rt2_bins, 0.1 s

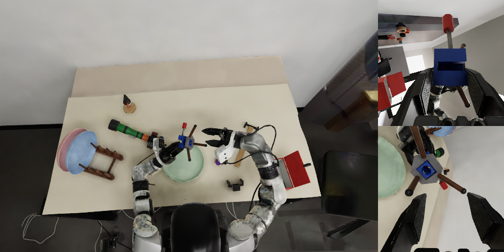R 343 -61 271, 37 84 -39, 38 25 89, 52. L 344 36 192, 38 -76 53, -19 50 85, 41. Camera 29 24 1023, 43 -3 -90, -3 -100 1

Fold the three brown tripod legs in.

0 131 130 129 133 140 123 96 128 128 128 128 128 128 255
